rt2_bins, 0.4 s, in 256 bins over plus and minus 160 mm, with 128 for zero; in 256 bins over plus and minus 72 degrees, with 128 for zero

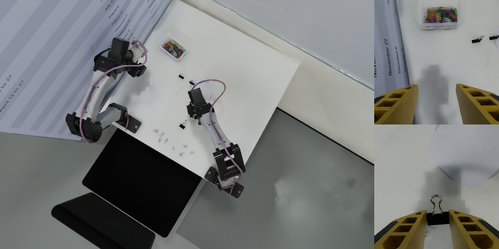R 237 7 54, 15 22 -96, 71 -70 -5, 28. L 252 334 188, 48 -7 -87, -14 -99 0, 49. Camera 16 -75 1213, 11 7 -99, 53 -85 0

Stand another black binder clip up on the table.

0 164 93 137 159 88 75 192 128 128 128 128 128 128 121
